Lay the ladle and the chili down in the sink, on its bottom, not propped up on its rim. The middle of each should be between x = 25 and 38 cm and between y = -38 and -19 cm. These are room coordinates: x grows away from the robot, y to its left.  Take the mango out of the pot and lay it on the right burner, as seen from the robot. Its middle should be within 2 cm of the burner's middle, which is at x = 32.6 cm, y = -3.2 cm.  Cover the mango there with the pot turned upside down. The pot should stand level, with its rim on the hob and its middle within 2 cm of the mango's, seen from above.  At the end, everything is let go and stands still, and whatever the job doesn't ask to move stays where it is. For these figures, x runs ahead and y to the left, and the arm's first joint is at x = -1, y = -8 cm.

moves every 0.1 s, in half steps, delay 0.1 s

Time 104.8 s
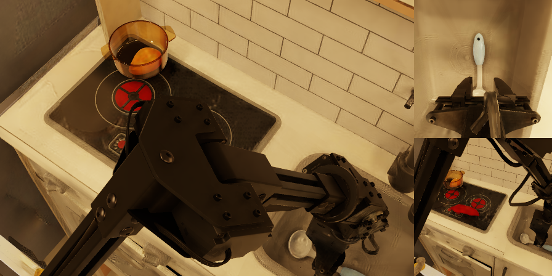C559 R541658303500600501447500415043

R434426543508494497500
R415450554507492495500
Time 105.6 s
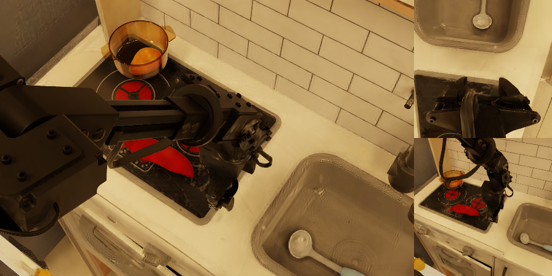C559 R508645322504600508452509413045

R390480560506482497500
R407482551506486497500
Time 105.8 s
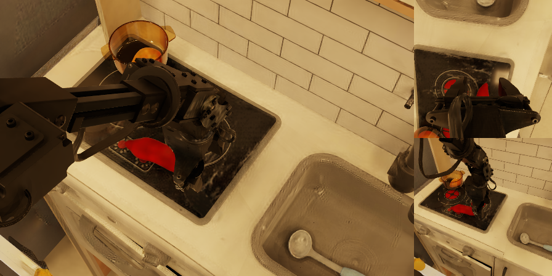C559 R499643327504599510455511411045

R422486542506486497500
R453490525504490497500
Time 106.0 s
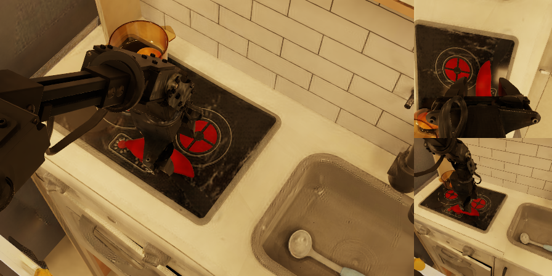C559 R492642331505599511458512410045

R478496512502494498500
R496500501498500500500
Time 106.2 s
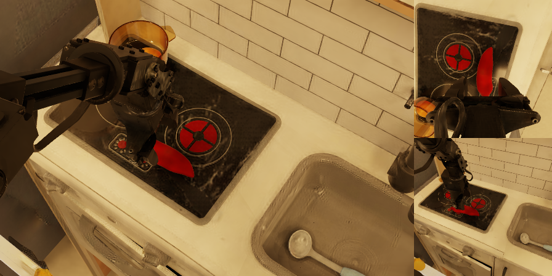C559 R489641332505599512460513409045

R502502498
R502502498
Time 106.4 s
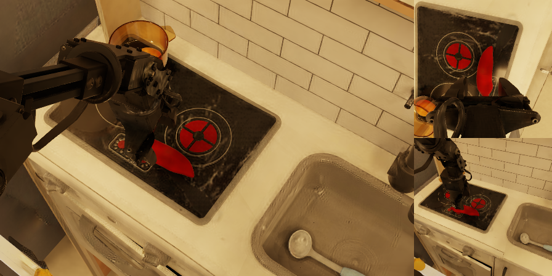C559 R489641332505599512460513409045

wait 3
R496536499
R494570501498500502500
R496570499494500503500
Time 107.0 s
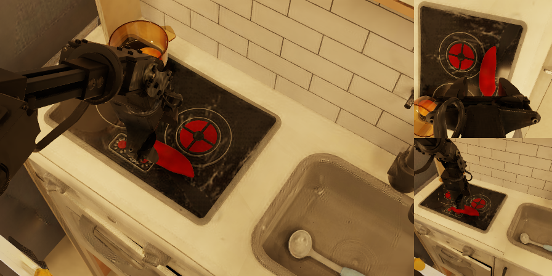C559 R490646334506599514460516410045

R497554496492500503500
R500526500498498502460
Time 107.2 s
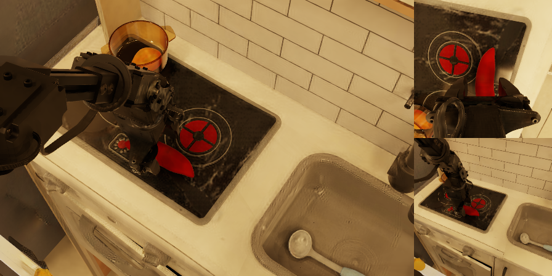C559 R490651333505599512459513410045

R498512500498498500460
R500504498500500500469
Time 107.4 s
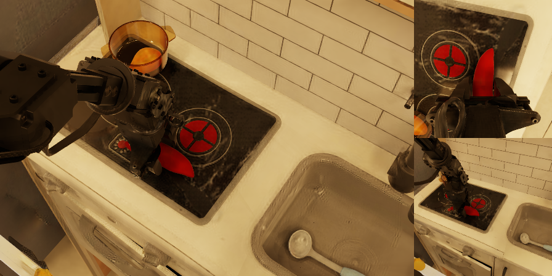C559 R489653333504599511460512409027

R500502500500500500473
R498504500500500500474
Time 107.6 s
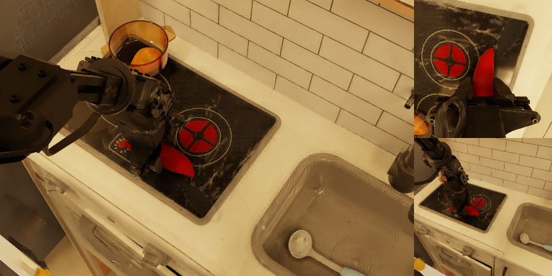C559 R489653333504599512460512409027

R500504500500500500474
R502500500
R507496503502502498490
R504498501
hold
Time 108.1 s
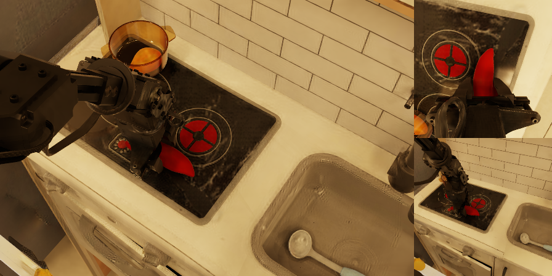C559 R489653333504599512460512409027

hold
hold
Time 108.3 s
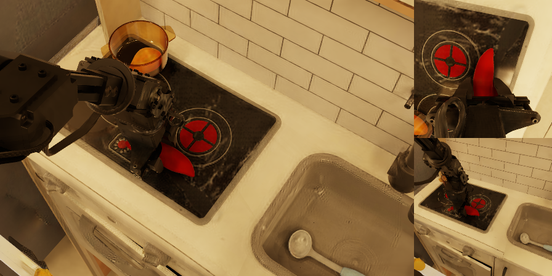C559 R489653333505599512460512409027

hold
hold
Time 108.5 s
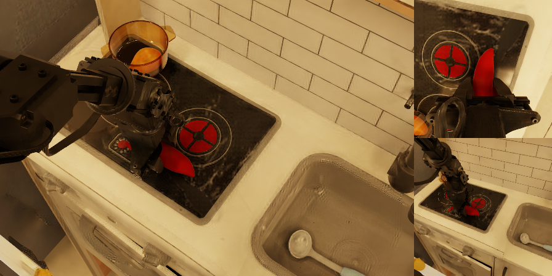C559 R489653333505599512460512409027

R519484495500502502490
R539466492502504502490
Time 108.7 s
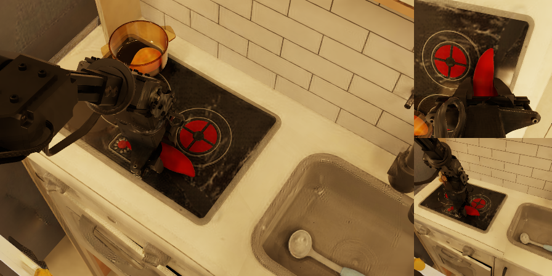C559 R490652333505599511460512409027

R569468475500508500490
R596472469502514500490
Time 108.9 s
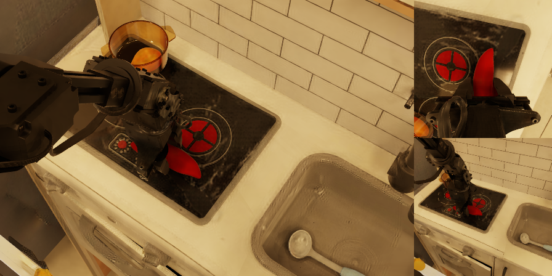C559 R495649332505599511460512409027

R617492458500520502490
R626504450498522502490
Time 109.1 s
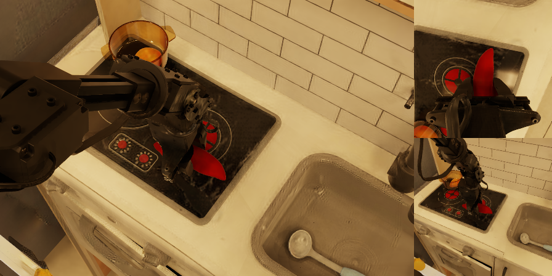C559 R502648330505599512458513410027

R629508446498524502490
R627512444499524504490
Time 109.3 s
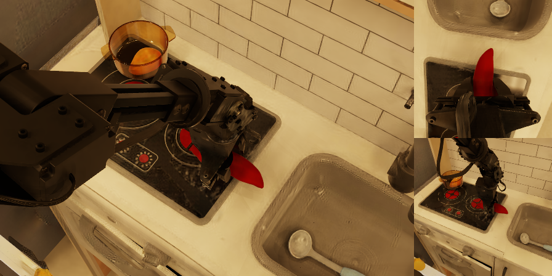C559 R517648325507599512452514413027

R629510446499524504490
R627510446498522502490
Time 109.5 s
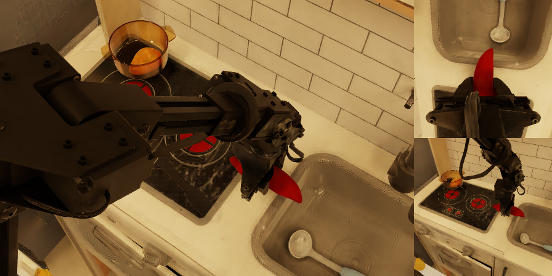C559 R529648321507599511446514417027

R611524448498518502490
R596536451499516504490
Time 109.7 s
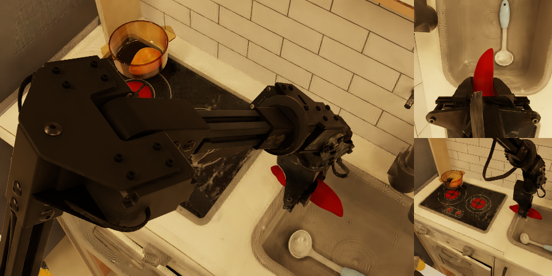C559 R541648317509599511442515420027

R564562466499512504490
R541584479500508502490
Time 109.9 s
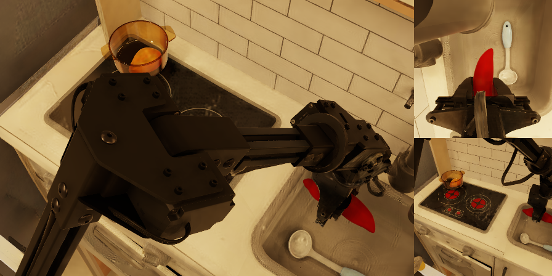C559 R548653314509599510438513422027

R517590489
R503584493
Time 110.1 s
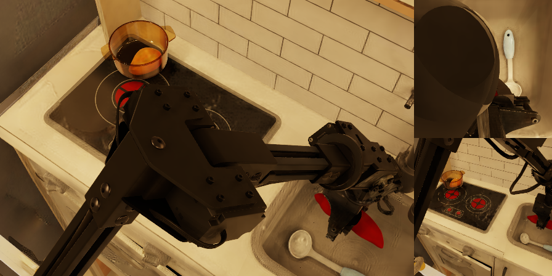C559 R550661313509599510438514423027

R499560496
R499542496
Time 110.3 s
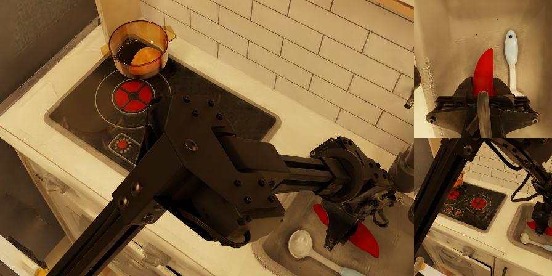C559 R550666313509599510437513423027

R500522498500498500518
R502508500500500500518
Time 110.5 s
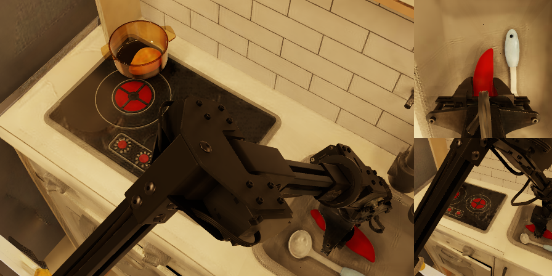C559 R550670313508599510437513423028

R500502500500500500515
hold
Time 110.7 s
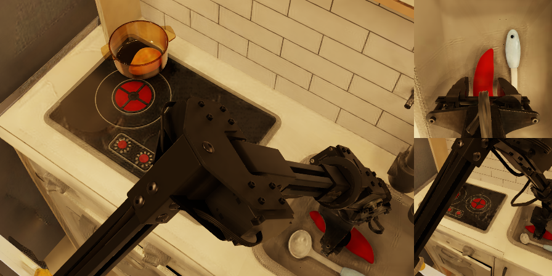C559 R550670313509599510438513423042

hold
hold
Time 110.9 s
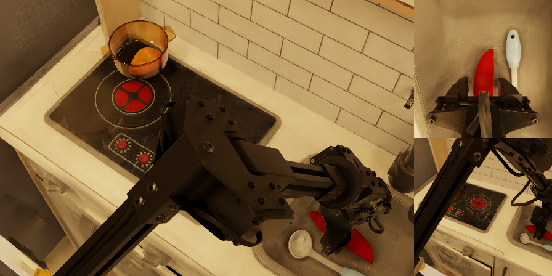C559 R550670313509599510438513423042

hold
R498500500500498502500
R494498503
R494498501
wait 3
R488472502498500502500
R476448504496502503500
R468416515498510500500
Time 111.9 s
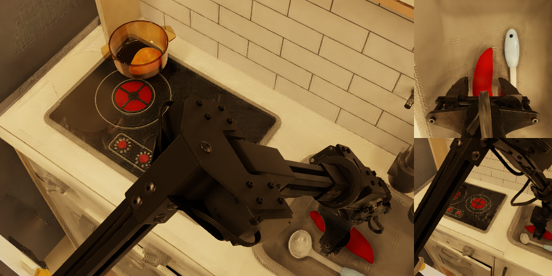C559 R548667312507599509436512424042

R466396526500520498500
R451406548501524496500
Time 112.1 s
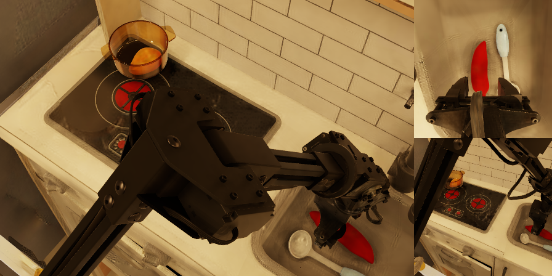C559 R545658314507599508430511430042

R435426563501524496500
R417452578500522498500
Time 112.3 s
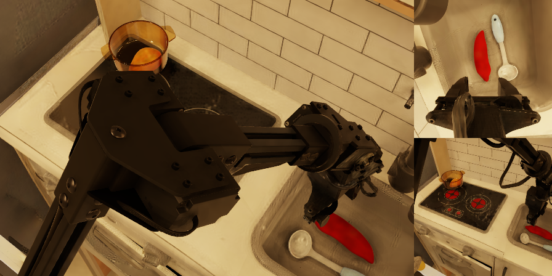C559 R540650319510599508422512439042

R406466587500522498500
R406468598502522498500
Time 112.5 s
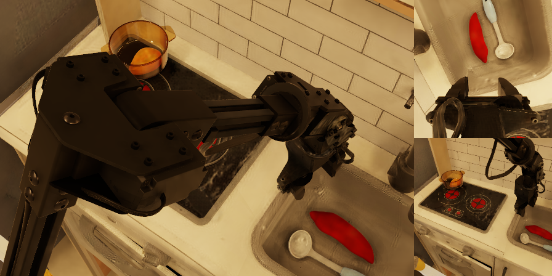C559 R533647326511599507415513449042

R404468602502520498500
R402474598500520498500
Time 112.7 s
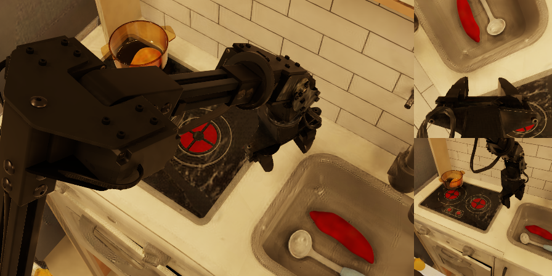C559 R524645334511599505410512459042

R397482595500520498500
R395484593498520498500
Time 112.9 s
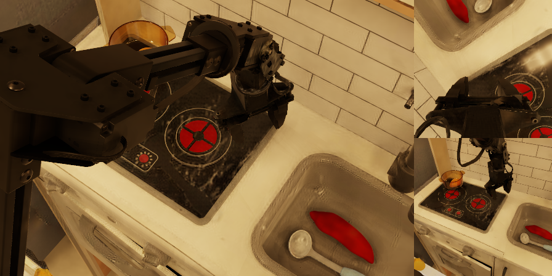C559 R516643343512599505406513469042

R395482591498522498500
R392484589500522498500
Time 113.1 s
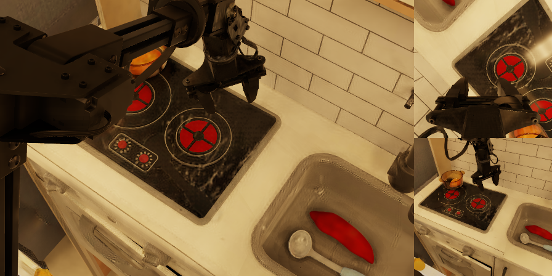C559 R508640351513599504403513480042

R392486588500520498500
R396494585498522500500
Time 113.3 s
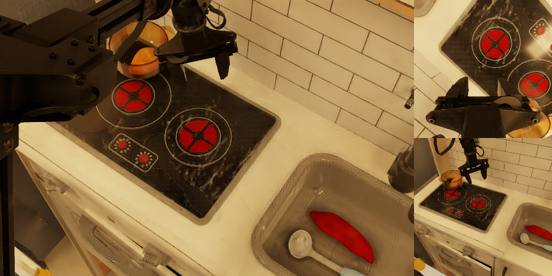C559 R501638357513599503402514488042

R397502583498522498500
R411516566496518499500
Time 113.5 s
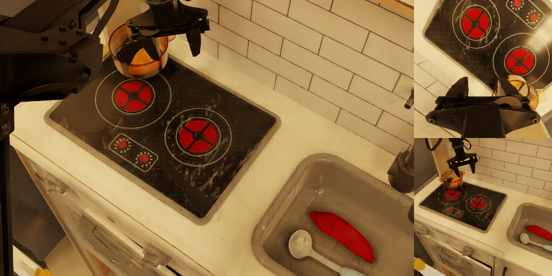C559 R490637368514599502401514501042

R423524552496512499500
R455518525498506498500
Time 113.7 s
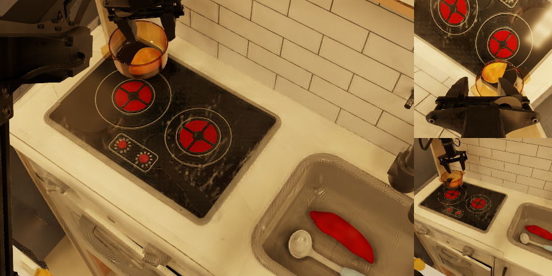C559 R483638374514599501401514506042

R479512507
R496502499
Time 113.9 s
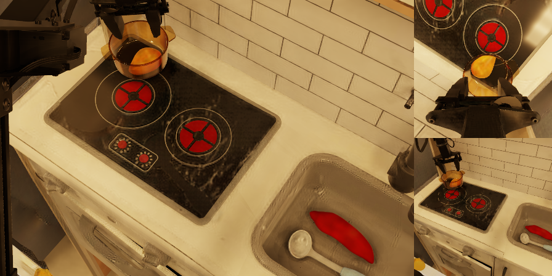C559 R481639375514599501401514505042

R506498499500502500500
R506498499
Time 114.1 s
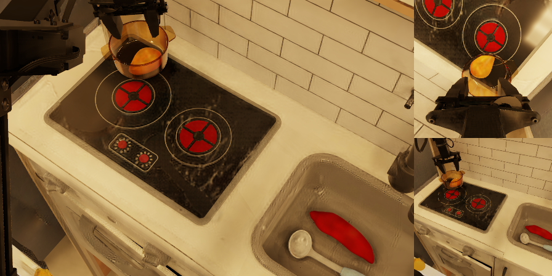C559 R481639375514599501401514505042

hold
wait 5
R504522497
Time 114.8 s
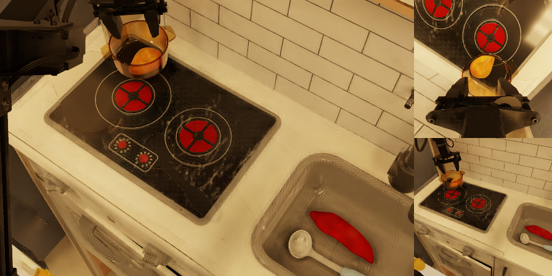C559 R481639375514599501401514505042

R505544495
R511550494498502502500
R517548493497502505500
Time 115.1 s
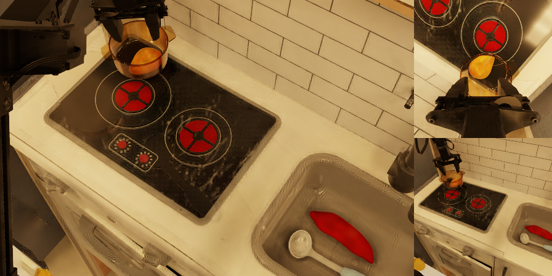C559 R481644374514599500401514505042

R516538496501512508500
R512532496502520512500
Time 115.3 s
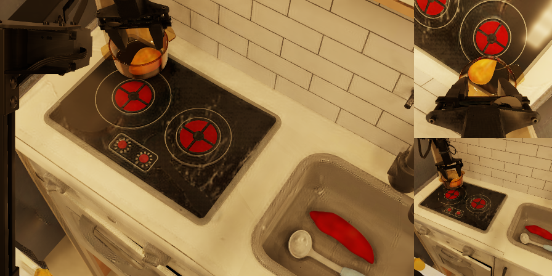C559 R482646374512599500401512506042

R505524493504542512500
R503520491504562510500
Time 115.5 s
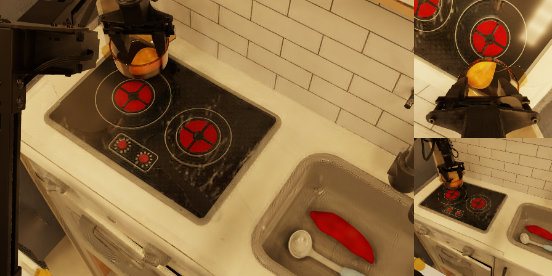C559 R482649374507600500402507521042

R501512492504568510500
R499508494505568509500
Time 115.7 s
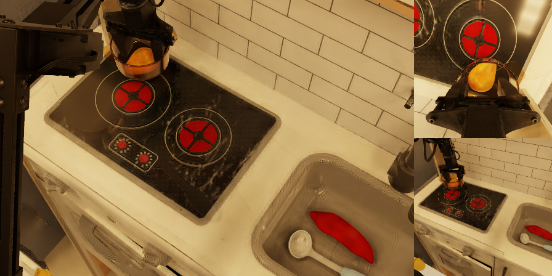C559 R481650373504600500410504544042

R499508494505560507500
R499504494505550505500
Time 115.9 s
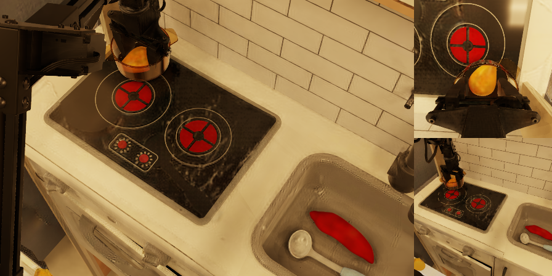C559 R481652372501600500422501563042

R502502498505528503460
R502498500502508502460
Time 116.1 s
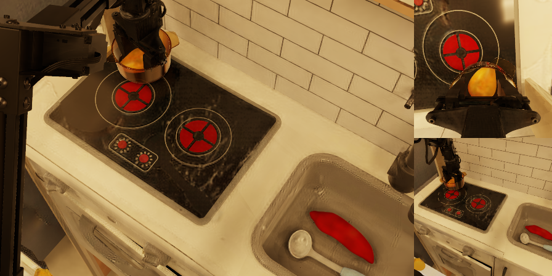C559 R480653372500600500430500571039

R504496501502502500462
R502496502502502500462
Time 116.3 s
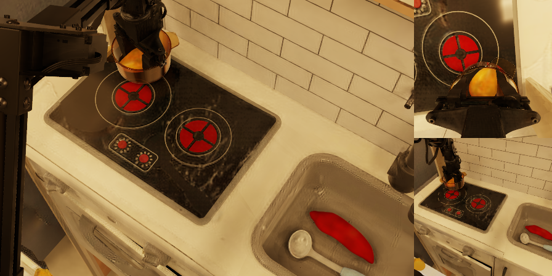C559 R480653372500600500430499571039

R502496502502502502462
R498498502502500500490
R496500503500498500490
hold
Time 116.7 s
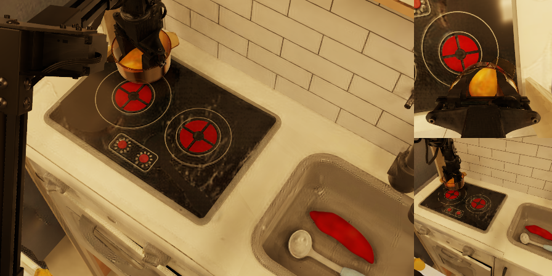C559 R480653372499600500430499571039

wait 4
R504478501502502500490
R509458503
R511444492
R513438482500498500490
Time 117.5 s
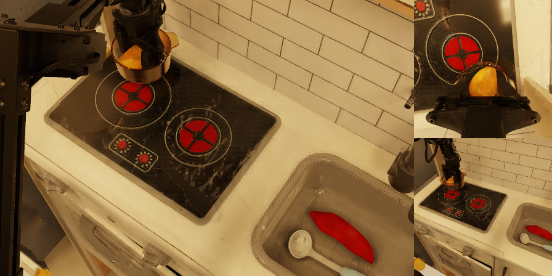C559 R481648372499600501430499571039

R534454458502498500490
R552472441504500499490
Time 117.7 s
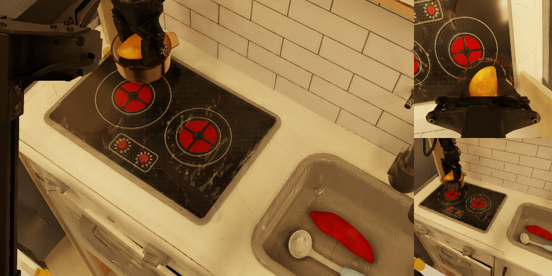C559 R482643368499600500429499570039

R571494420504504499490
R581502409504506499490
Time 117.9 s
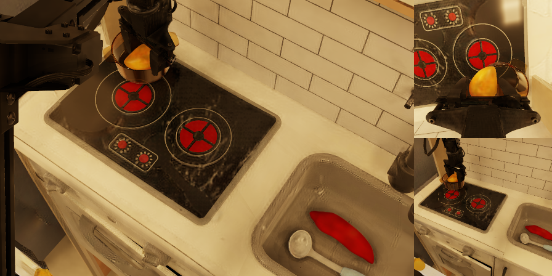C559 R487643361499600500428499570039

R581512407502506500490
R577516411504506499490
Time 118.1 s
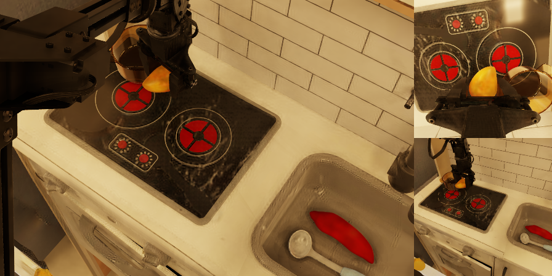C559 R494645352499600500428499569039

R559532434502506500490
R541546451498508500490
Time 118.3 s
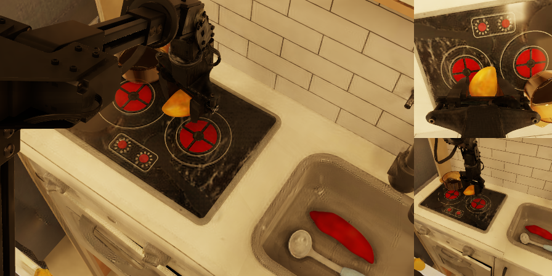C559 R500647345500600501429499570039

R521542477
R506534489
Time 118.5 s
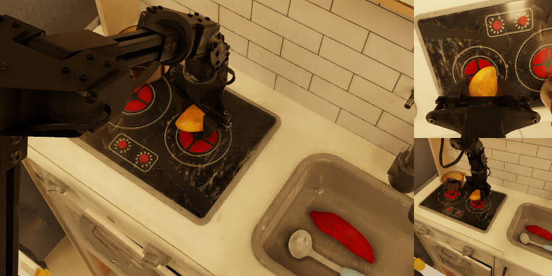C559 R502650343500600502430499572039

R501520496500500502514
R501510496500500500512
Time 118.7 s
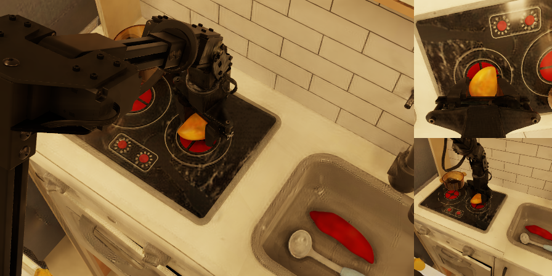C559 R502652343500600501430499572039

R502504498500500500511
R504504497
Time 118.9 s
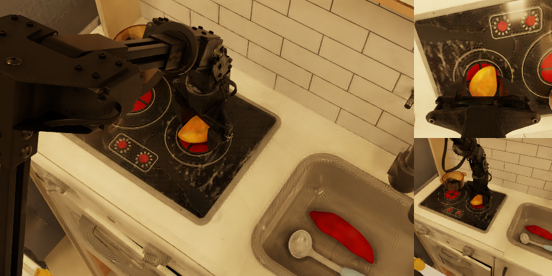C559 R502653343500600502430499572049

R504504497
R502504498
